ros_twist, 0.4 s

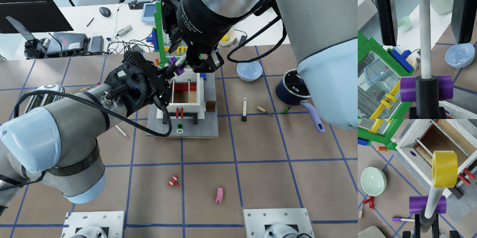R 443 -19 535, 34 31 -89, -68 -57 -46, 36. L 466 17 453, 72 -51 -47, -69 -56 -46, 19. Camera 182 -28 795, 41 4 -91, -2 -100 -6

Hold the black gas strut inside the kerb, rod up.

right_twist: {linear: {x: 0.018, y: 0.016, z: -0.047}, angular: {x: 0.00, y: 0.00, z: 0.00}}
right_gripper: {position: 0.036}
left_twist: {linear: {x: 0.000, y: 0.000, z: 0.000}, angular: {x: 0.00, y: 0.00, z: 0.00}}
left_gripper: {position: 0.000}
